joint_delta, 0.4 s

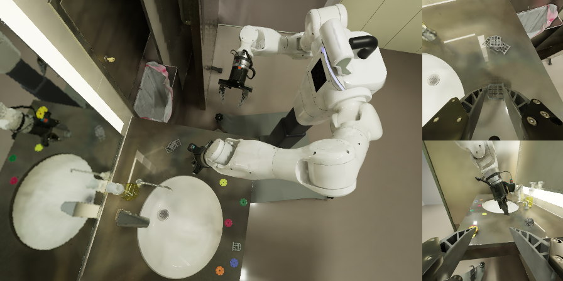R joints -101 -68 97 -128 10 33 68, 353 -16 142, 35 90 -26, 93 -37 0, 58. L joints 136 58 -108 -98 -124 24 -7, 515 179 49, 34 -25 -91, -56 -83 2, 32. Camera 479 437 1071, -3 -31 -95, -100 10 0

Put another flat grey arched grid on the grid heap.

R500500500500500500500501 L586582446641473531464496
